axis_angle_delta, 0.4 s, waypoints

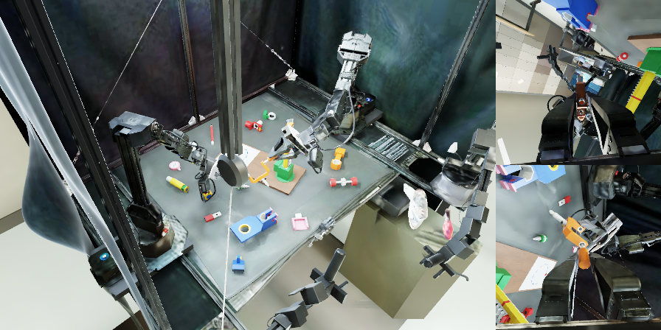R -110 62 229, 40 70 -59, 16 58 80, 14. L -69 139 161, -83 -49 -28, 56 -69 -45, 12. Camera -682 661 1017, 54 -46 -71, -66 -75 0

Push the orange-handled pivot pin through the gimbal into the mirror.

right position: -0.8 -1.1 1.1; rotation: -0.24 0.50 0.83 0.6; gripper: 0.0
left position: 0.0 0.0 0.0; gripper: 0.0
